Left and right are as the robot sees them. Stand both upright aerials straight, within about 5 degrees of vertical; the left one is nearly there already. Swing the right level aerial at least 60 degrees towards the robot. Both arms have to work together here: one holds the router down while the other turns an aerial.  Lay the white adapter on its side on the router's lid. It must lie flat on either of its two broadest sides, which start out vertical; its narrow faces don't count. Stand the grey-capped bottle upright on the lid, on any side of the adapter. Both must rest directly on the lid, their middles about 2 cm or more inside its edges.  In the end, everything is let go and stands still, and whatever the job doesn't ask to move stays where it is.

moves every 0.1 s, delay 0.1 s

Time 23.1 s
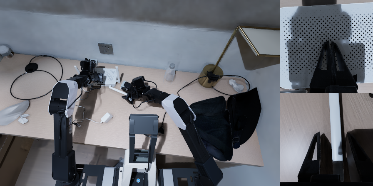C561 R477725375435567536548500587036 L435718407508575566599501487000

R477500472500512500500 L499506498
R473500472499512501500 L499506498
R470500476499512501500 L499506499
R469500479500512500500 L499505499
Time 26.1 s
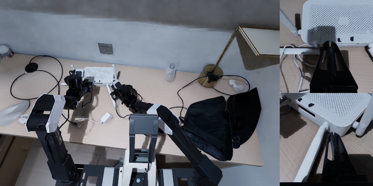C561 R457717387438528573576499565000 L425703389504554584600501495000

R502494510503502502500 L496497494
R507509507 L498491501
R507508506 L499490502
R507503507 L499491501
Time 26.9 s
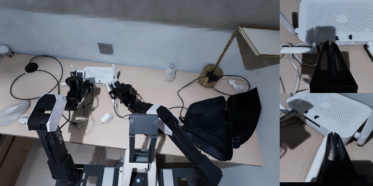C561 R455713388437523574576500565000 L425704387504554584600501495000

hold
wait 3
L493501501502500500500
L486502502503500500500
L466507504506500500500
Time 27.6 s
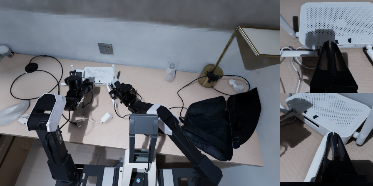C561 R456713388437523574576500565000 L424702388505551586600501494000

L452512504509500500500
L439518506510498500500
L438524507509498500500
L452526513506498500500
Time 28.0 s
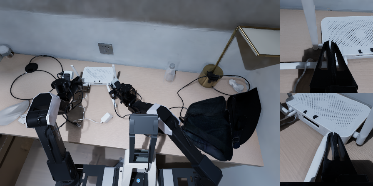C561 R456713388437523574576500565000 L409701392509534593600501490000

L468528519503498499500
L486527526502499499500
L495525530502500499500
L503522523
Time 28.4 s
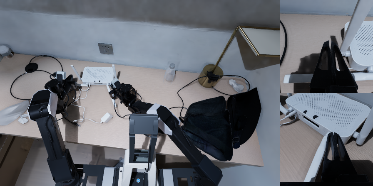C561 R456713388437523574576500565000 L398707400507527596600501492000

L509519515
L513513506
L514507502
L513505499
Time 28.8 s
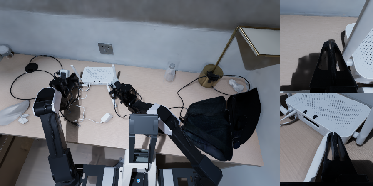C561 R456713388437523574576500565000 L400711405508527596600501492000

L513504499
L513503499
L516504499
L514504499
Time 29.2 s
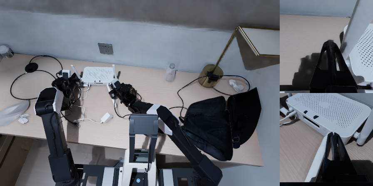C561 R456713388437523574576500565000 L402712405505526596600502494000

L512504499
L509504499
L509504499
L509504499
L509504499
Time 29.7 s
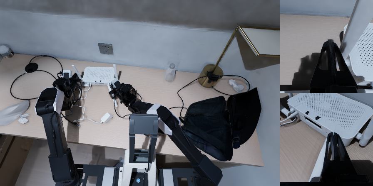C561 R456713388437523574576500565000 L403712405505526596600502494000

L508503499
L505502500
L502502500
hold
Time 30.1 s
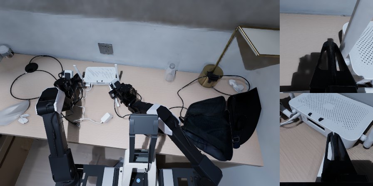C561 R456713388437523574576500565000 L405712405507527596600501493000

hold
R501501504 L497498495
R503502508 L493496490
R506504518501502501500 L492488478501498500500
R508508524 L490478470502495501500
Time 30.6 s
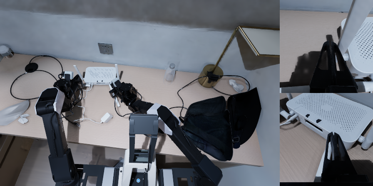C561 R457713390438523575577500564000 L405713402509529595600500491000

R505512517 L495463465503493501500
R502514509500501500500 L500453464503491502500
R498512502 L505444473504490502500
R497513500 L510440482505491501500
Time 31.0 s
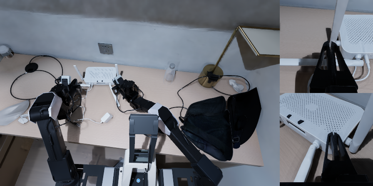C561 R460717397440523577578499562000 L406704389502530595600500498000

R497511499 L509449490506493501500
R497512498 L505459495505495501500
R497510498 L499477498503496501500
R497509497 L495488499502497501500
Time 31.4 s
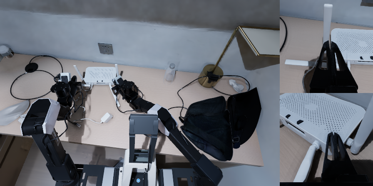C561 R459717398440520577579500562000 L411689385496526596600500504000

R497509496 L493495500501497501500
R497509496 L492497500501497501500
R497509496 L492497500501497501500
R498509496 L492498500501497501500
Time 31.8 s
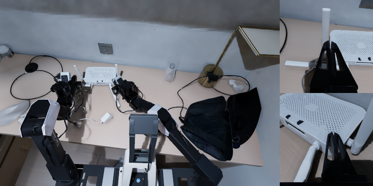C561 R459717398440520577579500562000 L411688385496526596600500504000

R498509497 L494499500
R499509498 L496500500
R499509498 L498500500
R499508498 L498499500
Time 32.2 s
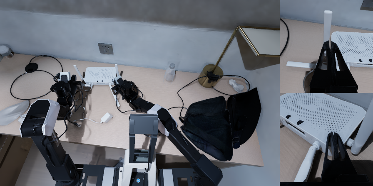C561 R459717398440520577579500562000 L411688385494525597600500506000

R499508498
R499508498
R499508498
R499507498
R500508498 L499501506
R500508499 L498502513
R500507498 L496504524500498500500
R499507498 L495508531
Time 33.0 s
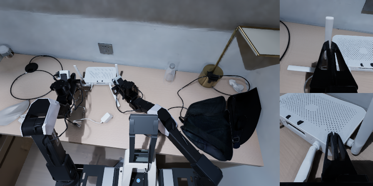C561 R459717398439520577579500562000 L410686388493523597600501507000

R499507498 L498509526
R500507499 L500509519
R500507499 L500507514
R500507498 L501504513
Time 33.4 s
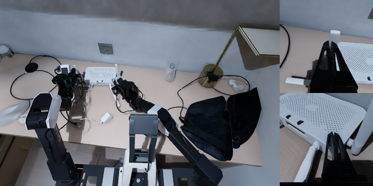C561 R459717398439520577579500562000 L408688396491524597600501509000

R499507498 L501504511
R500507499 L501504509
R500507499 L502503506
R500507498 L502503503
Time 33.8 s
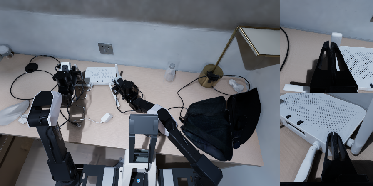C561 R459717398439520577579500562000 L407688401491524597600501509000

R499507498 L502503501
R499507498 L502503500
R500507499 L502503500
R500507499 L502502500
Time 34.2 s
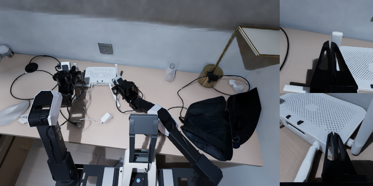C561 R459717398439520577579500562000 L407688401491524597600501509000

R500507498 L502501500
R499507498
R500507498
R500507499
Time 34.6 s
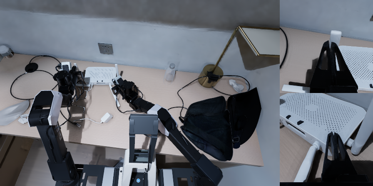C561 R459717398439520577579500562000 L408689401491524597600501509000

R500507499
R501499494 L501497491
R502491490 L502494481
R509479475 L508495469493499496540
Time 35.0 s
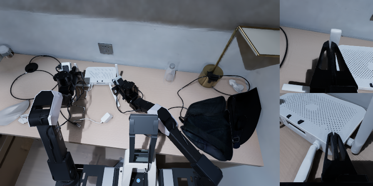C561 R459717397439520577578500562000 L408690399491525596600501509000

R513466462 L512491463489498492540
R521452455500501501540 L518490462483498488540
R527435459503501504540 L520492464480497485540
R540422478505503505540 L522492466479497484540
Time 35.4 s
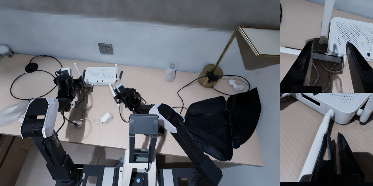C561 R464718380440531573577498564020 L413694385494550587598489514052

R550425491504504504530 L522492468479498485525
R556430498502505504517 L522496468478498485509
R560433503502506503507 L522498468477498484500
R562438505503506503500 L522501468476498484500
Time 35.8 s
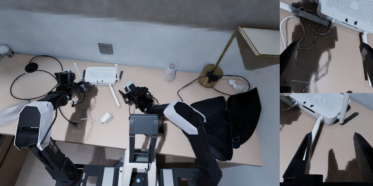C561 R481699373442532574578499562059 L421695371504576565593474526084

R563441506504507504500 L521502469476498484500
R566450508505509504500 L520504469476498484500
R567456509505511504500 L520507468475498484500
R569465511506513504500 L520510469475498484500
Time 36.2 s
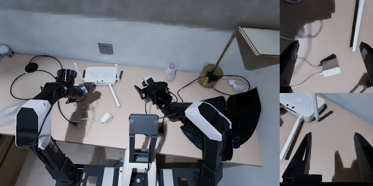C561 R504687374448534578583499556060 L430695357522591536584464540085

R569470512508514504500 L520511470475497484500
R571477514508515504500 L519516472476497485500
R572481515508516505500 L518520475478498486500
R567481514509515504500 L516525479480498488500
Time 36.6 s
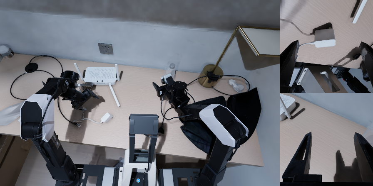C561 R529686377461532586591499542060 L438699345542591507574461555085

R559482512509513503500 L514527482482498490500
R541480509508510503500 L510522486487499493500
R528479507508507503500 L506516491491499496500
R515476504508504502500 L503508496496499498500
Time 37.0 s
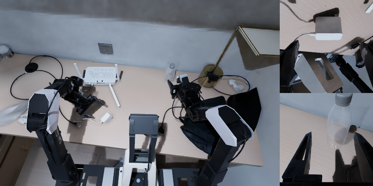C561 R548688381473530592596499528060 L443707339552585490569465564085

R508476503507502502500 L501503499
R504476502507501502500
R504475502507502502500
R504475502507502502500
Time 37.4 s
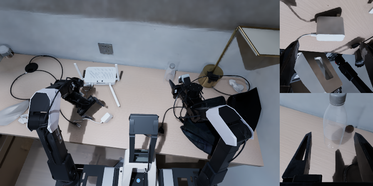C561 R550688381474529592596500527060 L444709338553584488568466565085

R503475502507501502500
R502481502505501502500
R502491501
R501495501
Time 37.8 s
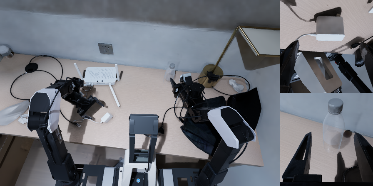C561 R550683381474525593596500527060 L444709338553584488568466565085

R501497501
hold
hold
hold
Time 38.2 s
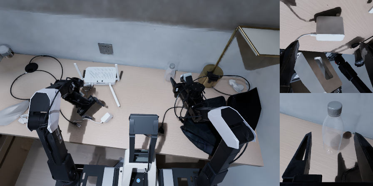C561 R550682381474524594596500527060 L444709338553584488568466565085

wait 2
R499501506500500500492 L504503499500501500493
R498502513500500499492 L507507498499501500493
R495504526500501499495 L514514496
R493509536 L519521495498502500500
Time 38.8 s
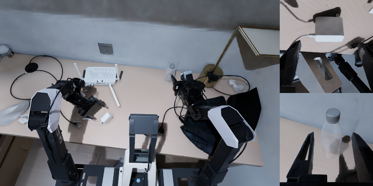C561 R550680385475521594597500526053 L446710338554583489568465565079

R493511536 L519523493498502500493
R494510531 L517524493499502501493
R494509525 L513521494
R493508522 L512518495
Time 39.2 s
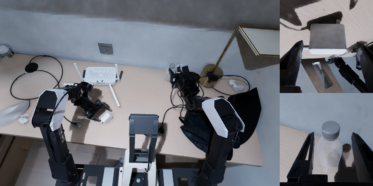C561 R548682397476522595597499524053 L452718337554583487568465564073

R494508517 L508514496
R495508514 L506511497
R497506508500500500463 L503506498499500501468
R498505503500500500463 L501503499499500501468
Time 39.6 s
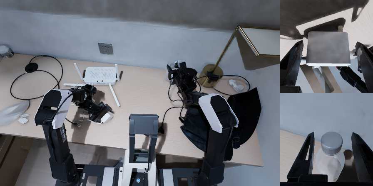C561 R547683403476522595597499524053 L455722336554583487569465564072

R499505500499500499476 L500501499500500501481
R498504500499500499487 L500501499500500501486
R498504500499500500487 L500501499500500501485
R498503500499499500487 L500501499500500501485
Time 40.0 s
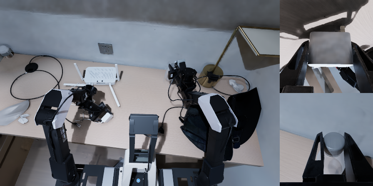C561 R547684404477522595597499524029 L456723336554583487569466564055

R499497500 L499494499
R499490500 L499488499
R499476499 L500475500
R499463499 L501464502
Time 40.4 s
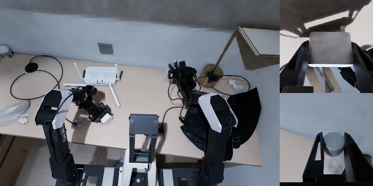C561 R547684404477525594597499524029 L455722334553583484569469565055

R500460499503500501490 L501465504
R501460500505501502490 L501473504
R500475500504500501490 L501485502
R498486500 L501492501
